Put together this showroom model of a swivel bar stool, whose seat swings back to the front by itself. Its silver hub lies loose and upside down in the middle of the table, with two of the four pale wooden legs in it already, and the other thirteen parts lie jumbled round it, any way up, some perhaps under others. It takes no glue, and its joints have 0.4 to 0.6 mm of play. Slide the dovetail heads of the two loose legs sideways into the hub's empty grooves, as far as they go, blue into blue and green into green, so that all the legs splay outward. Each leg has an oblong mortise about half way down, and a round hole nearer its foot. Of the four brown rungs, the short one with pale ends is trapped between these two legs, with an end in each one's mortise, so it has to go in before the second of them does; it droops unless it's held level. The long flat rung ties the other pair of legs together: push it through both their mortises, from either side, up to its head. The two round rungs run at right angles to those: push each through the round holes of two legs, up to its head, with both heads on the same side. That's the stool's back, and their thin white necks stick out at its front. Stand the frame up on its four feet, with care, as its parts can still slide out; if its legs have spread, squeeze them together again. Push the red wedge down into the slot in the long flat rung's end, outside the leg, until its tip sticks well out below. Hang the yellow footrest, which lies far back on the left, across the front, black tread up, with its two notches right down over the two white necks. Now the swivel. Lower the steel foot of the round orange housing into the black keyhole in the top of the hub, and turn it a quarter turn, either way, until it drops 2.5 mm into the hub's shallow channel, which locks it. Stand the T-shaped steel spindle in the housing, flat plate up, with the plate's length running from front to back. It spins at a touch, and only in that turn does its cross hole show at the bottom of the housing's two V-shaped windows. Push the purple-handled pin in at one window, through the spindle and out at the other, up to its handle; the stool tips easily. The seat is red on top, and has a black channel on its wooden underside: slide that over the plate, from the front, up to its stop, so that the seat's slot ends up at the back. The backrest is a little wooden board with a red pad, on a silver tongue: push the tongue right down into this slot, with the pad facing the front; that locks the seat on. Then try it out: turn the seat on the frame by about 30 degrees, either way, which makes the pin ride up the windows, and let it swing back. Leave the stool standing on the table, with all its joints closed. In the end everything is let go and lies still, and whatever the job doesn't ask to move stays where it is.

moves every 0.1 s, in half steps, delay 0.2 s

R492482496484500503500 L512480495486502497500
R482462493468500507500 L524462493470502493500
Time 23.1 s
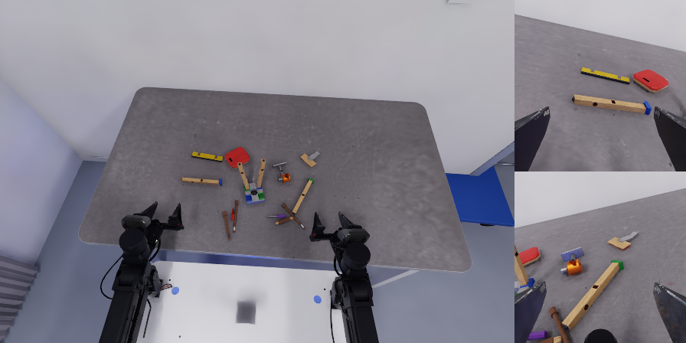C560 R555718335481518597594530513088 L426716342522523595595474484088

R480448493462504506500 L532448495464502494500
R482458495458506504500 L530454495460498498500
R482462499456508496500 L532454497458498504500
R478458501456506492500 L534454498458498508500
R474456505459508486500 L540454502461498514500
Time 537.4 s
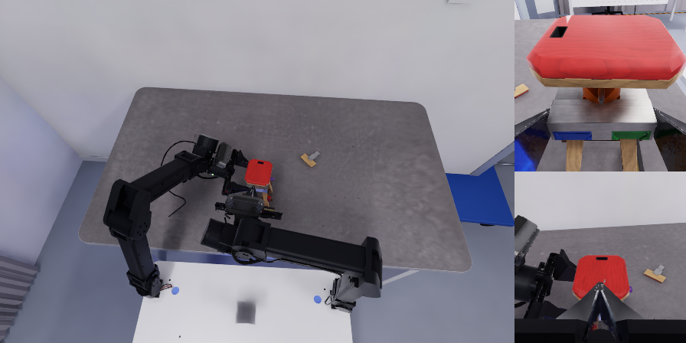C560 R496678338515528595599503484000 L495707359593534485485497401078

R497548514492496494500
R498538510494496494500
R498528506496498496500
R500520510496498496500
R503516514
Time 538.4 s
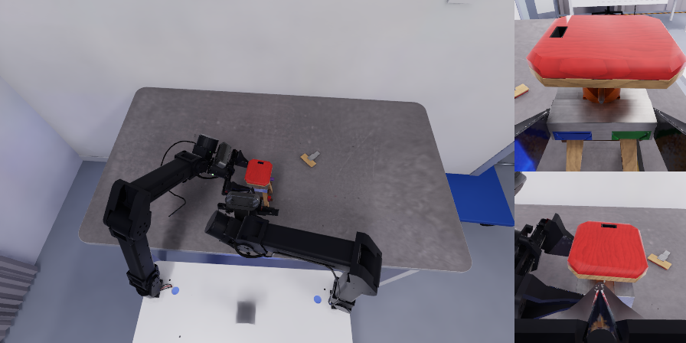C560 R495693345515535592599496486000 L495707359593534485485497401078

R502506504
hold
hold
hold
hold
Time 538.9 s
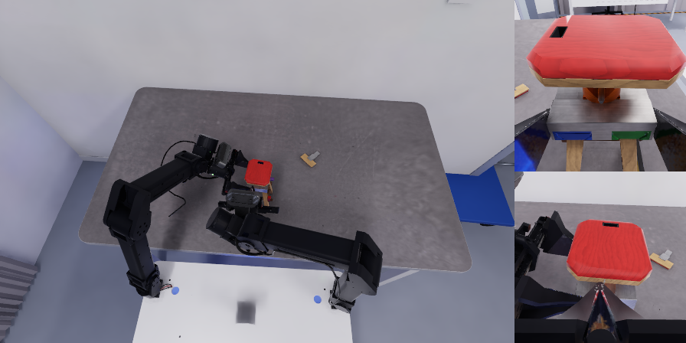C560 R495694346514536592599495486000 L495707359593534485485497401078

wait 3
R500500502500502502500
R500500506502506508500
R504502510500508508500
R507504512500508508500
R505504514500504504500
R503502514
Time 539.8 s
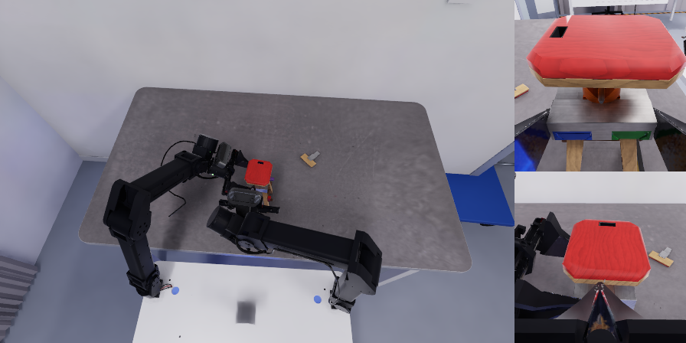C560 R496695347516536592599499484000 L495707359593534485485497401078

R500502510
R500500506
R500500502
hold
hold
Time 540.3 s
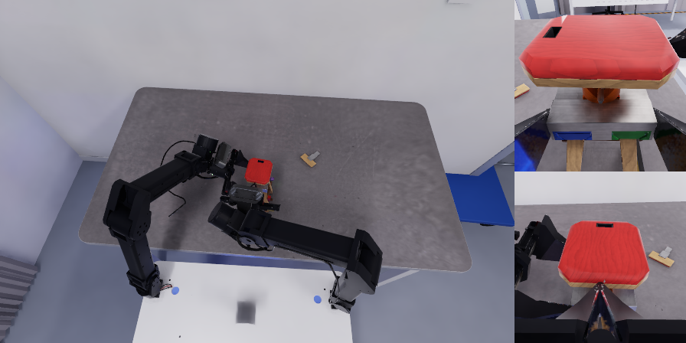C560 R497695349516537592598500483000 L495707359593534485485497401078

L500500500500500500514
L500500500500500500511
L500500500500500500509
L502498496
L502498496
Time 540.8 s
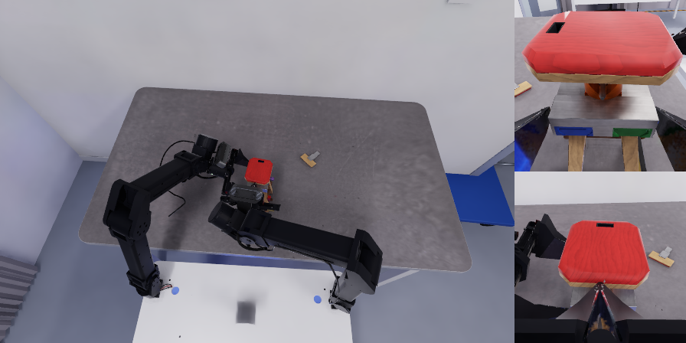C560 R497695349516537592598500483000 L495707360593535486486497401087

L502496496
L502496496
L502498496
hold
hold
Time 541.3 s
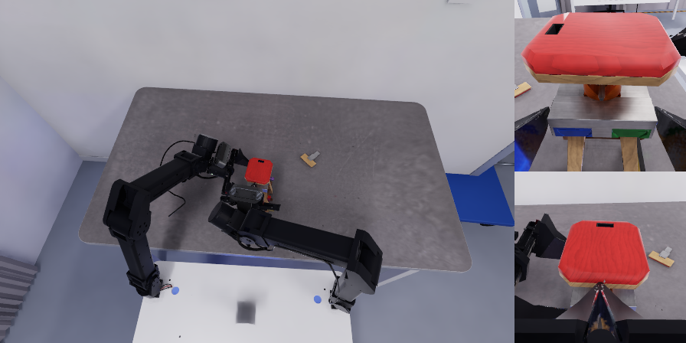C560 R497695349516537592598500483000 L495707360593535486486497401087

hold
hold
R501492480498498496500 L492496500
R502484462498494492500 L482492503
R520472463491494488514 L476490505
R539466476485498485511 L474488505
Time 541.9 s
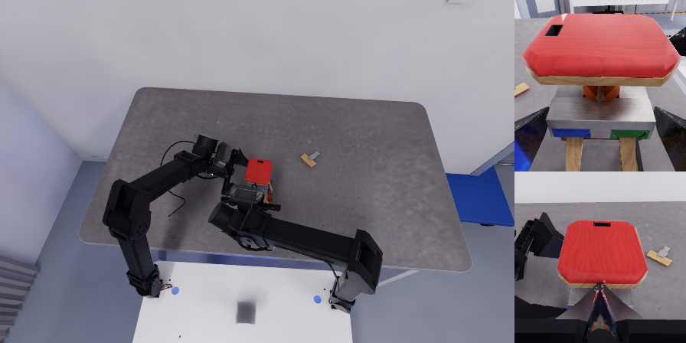C560 R497695348516537591599498483000 L494707359593534485485496401087

R551468482479498485518 L476486501504502498500
R553474480477496483511 L476484499506502496500
R559482483471494481507 L478482497506502496489
R565490487467494477500 L480482495506504496489
R562504495463492478512 L480484493504504496494
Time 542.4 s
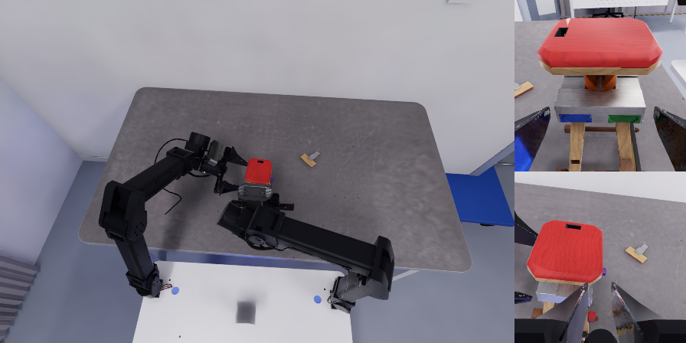C560 R507687342519547586598485487019 L489704360593533485485498401085

R554514502461492478512 L480482493506504494500
R544524508459490482507 L482478493506502494488
R541528510459486484500 L484478493506502494488
R537532516458484490513 L482478491506502494482
R533534521458482492513 L482480491506502492488
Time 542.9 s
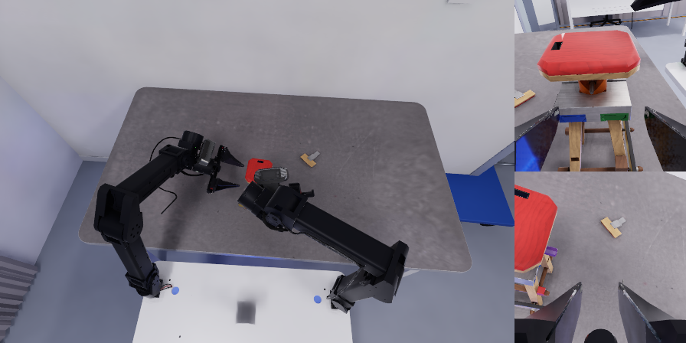C560 R522689343525566571595467497030 L485700359594530484483502401069

R531536525460478496507 L479478489506504492494
R529538529462474500500 L479476487508504492500
R528538539464472508500 L479468485510502490488
R526538545466468512500 L479460485512502489488
R526534549473468515500 L489460486510502492494
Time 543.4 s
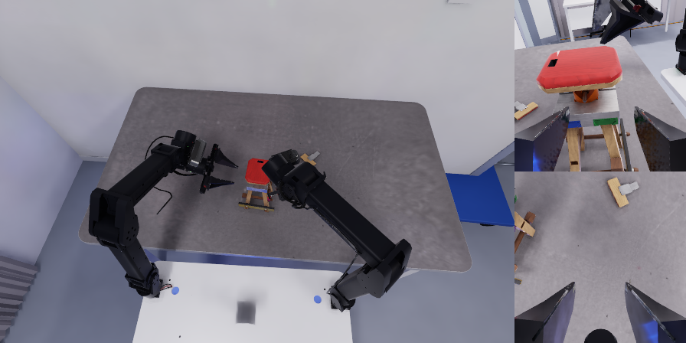C560 R534698350519587546592468522041 L480693356596524484481509402049

R524532551479466517500 L497460486508504496500
R514522541487472515500 L502466490508504498500
R512520544493474514500 L510472494504502502500
R514522553495476518500 L520476497502500506500
R519528561495476520500 L524476501502498508500
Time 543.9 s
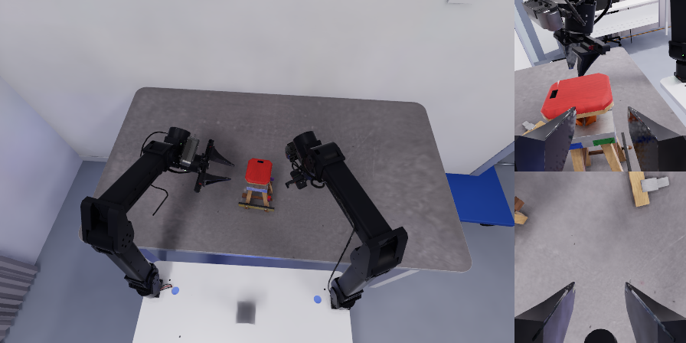C560 R542706361503594533588482544041 L479685354596521483479517404043

R515532561497478518500 L524480505500498510500
R511532560499478516500 L526482507500496510500
R511532562501480516500 L528486505498496510500
R502518538501486512500 L516494507498496508500
R500522538500488510500 L514490507500494506500
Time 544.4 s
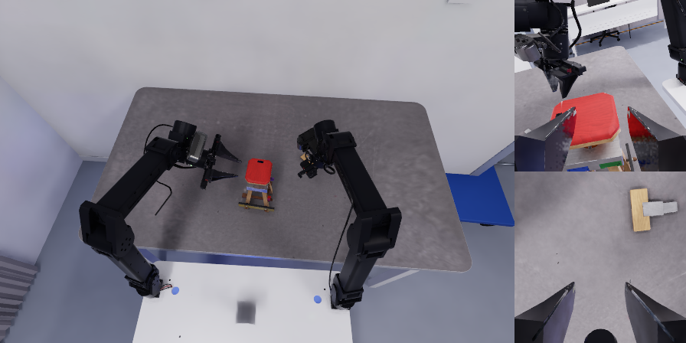C560 R549714374490595528583493555041 L485680353595526483478518404043

R502532548503488512500 L520488507498494508500
R511546556501488514500 L528482507500494508500
R504526536500492510500 L516488505500496506500
R500526534502490510500 L514490507500494506500
R500532540505490512500 L518488507498494504500
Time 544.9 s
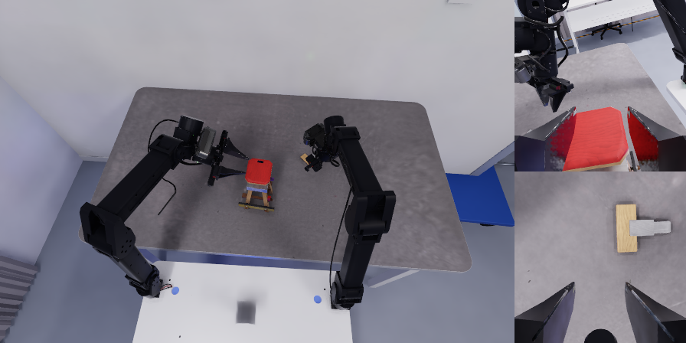C560 R554722385482595527580498560041 L490676354594529485479517404043

R506542540503490512500 L520486505500494504500
R506532534502492510500 L516488507500494504500
R495524526502492508500 L508494508500496504500
R489522519502494508500 L502500506
R487520513500496508500 L500506506
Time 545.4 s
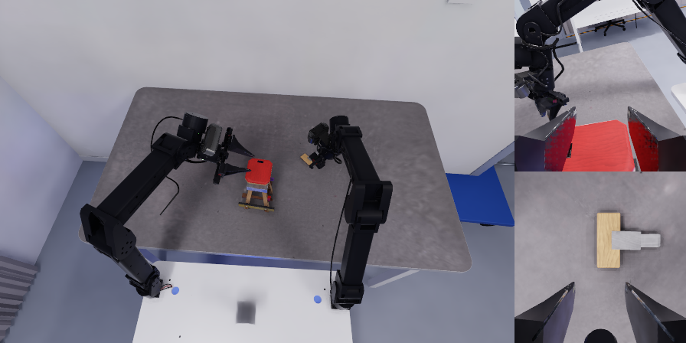C560 R557730393477593527577500564041 L494672354594531487481517403043

R486518511500496508500 L500506506
R488518509500496506500 L500506506
R488514511502496506500 L500506506
R488514509500496506500 L500502504
R488516507498498506500
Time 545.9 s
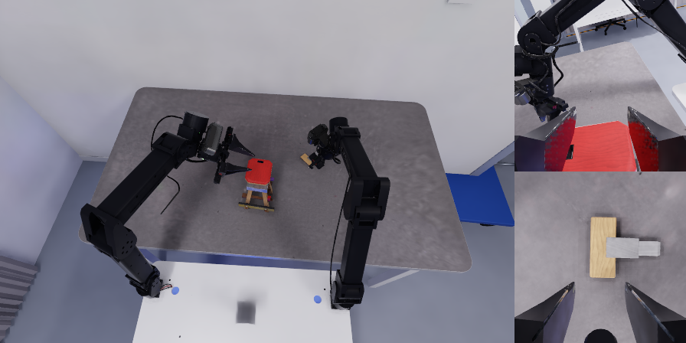C560 R557735396475593528576500565041 L494673354594532488482517403043

R488512507500498506500
R486504505500498506500
R486502503500498506500
R486502501498498506500
R488502501498498506500
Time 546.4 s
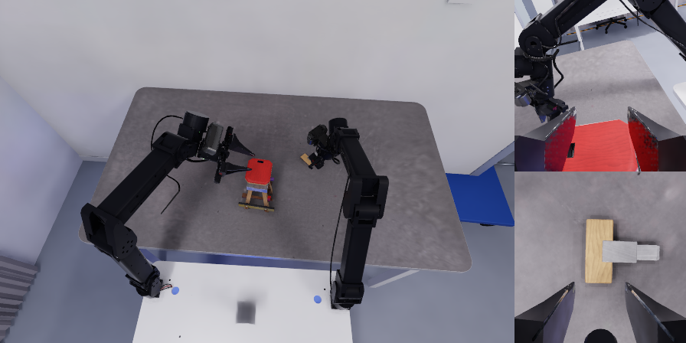C560 R557737397475593528576500565041 L494673355594532488482517403043

R488502501500498506500
R490500498
R494500500
hold
hold
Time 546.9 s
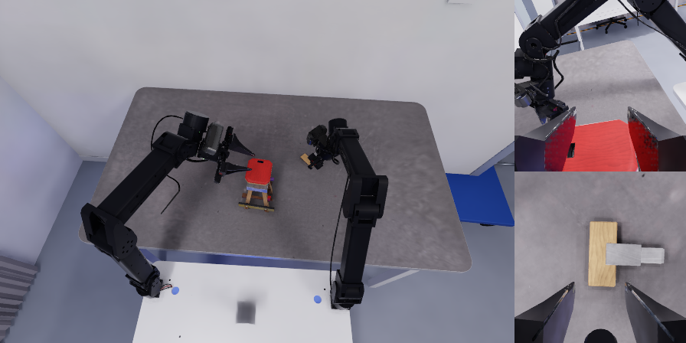C560 R556737397473592527575502566041 L494673355594532488482517403043

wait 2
R496512502498500500500
R492524504
R490528504496502500500
R492526502
R494522502
R496520504
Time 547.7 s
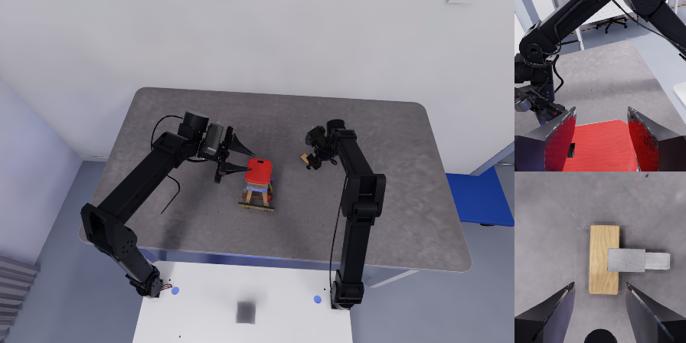C560 R555740397472592527576504565041 L494673355594532488482517403043

R496520502
R498522500
R498522500
R498520500
R498514500500500498460
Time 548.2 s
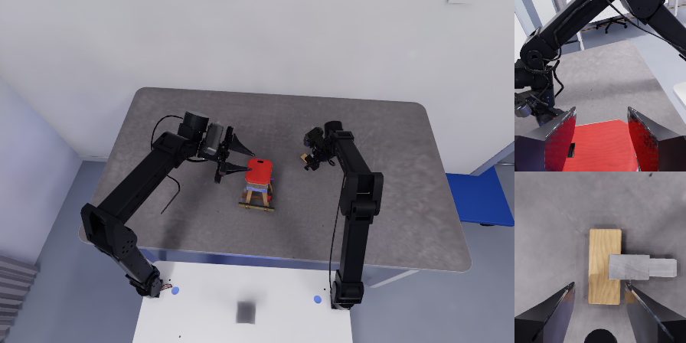C560 R554744399472592527576504565041 L494673355594532488482517403043

R500508500500500498460
R500508496498500498473
R500508494496500498493
R500508494
R502506496
